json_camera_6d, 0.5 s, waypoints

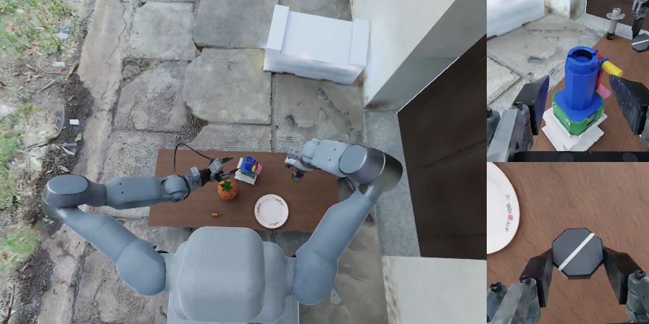R 254 66 1275, -5 35 94, 43 -84 34, 44. L -37 8 1174, 78 -33 54, 54 79 -29, 54. Camera 1529, 0 -31 -95
{"right": {"position": [0.254, 0.066, 1.275], "rotation": [-0.902, -0.417, 0.109, 0.428, -0.839, 0.336], "gripper": 0.044}, "left": {"position": [-0.037, 0.008, 1.174], "rotation": [0.335, -0.511, -0.792, 0.535, 0.795, -0.286], "gripper": 0.054}}

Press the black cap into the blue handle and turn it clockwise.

{"right": {"position": [0.173, 0.028, 1.220], "rotation": [-0.900, -0.396, -0.182, 0.312, -0.877, 0.364], "gripper": 0.032}, "left": {"position": [-0.056, 0.017, 1.185], "rotation": [0.154, -0.388, -0.909, 0.462, 0.841, -0.281], "gripper": 0.055}}
